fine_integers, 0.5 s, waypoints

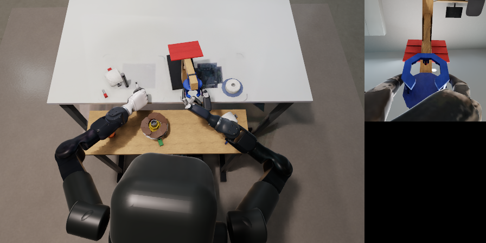R 489 -62 248, 96 20 20, -20 98 -2, 57, tips -1 78 171, 6 150 175, -6 102 117, -26 105 118, -44 107 116. L 577 201 19, 79 24 -56, 29 -96 1, 27, tips -6 81 181, -5 131 185, 9 98 122, 27 101 123, 45 104 119. Camera 12 -37 1085, 37 1 -93, 4 -100 0
48884,-6169,24783,-1537,13615,1506,5705,-54,7821,17055,619,15038,17524,-643,10235,11749,-2601,10492,11772,-4410,10733,11607,57724,20060,1931,-26353,-4037,-13974,2653,-627,8107,18086,-465,13125,18482,938,9817,12170,2663,10107,12347,4461,10418,11939

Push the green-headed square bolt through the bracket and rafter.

48875,-6163,24782,-1533,13616,1505,1188,-54,7792,17057,619,15021,17524,-643,10235,11749,-2599,10494,11764,-4409,10734,11602,58587,20118,1353,-26335,-3953,-14046,3053,-627,8110,18085,-464,13087,18469,938,9817,12170,2663,10107,12346,4461,10418,11939
